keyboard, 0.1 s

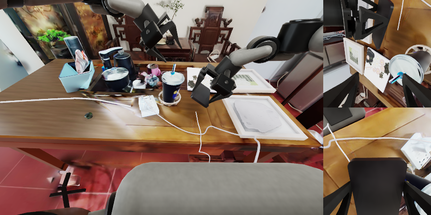R 148 262 317, -43 90 -1, -82 -39 41, 69. L 33 143 389, 66 75 0, -75 66 -4, 61. Base. Camera 432, 0 72 69, 100 0 0

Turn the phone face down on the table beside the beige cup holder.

R> a7 f16 w2 q1 l5 x41 L> a13 f6 w6 i3 j5 x6
